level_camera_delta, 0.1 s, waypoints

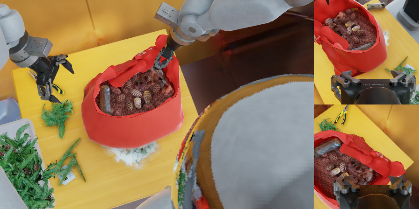R 9 1049 579, -31 94 14, 42 1 91, 90. L -264 1037 466, 34 93 -10, -29 0 -96, 100. Camera 1289, 0 93 37, 100 0 0

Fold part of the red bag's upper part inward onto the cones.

R538500492500474501499 L501499500500500500501
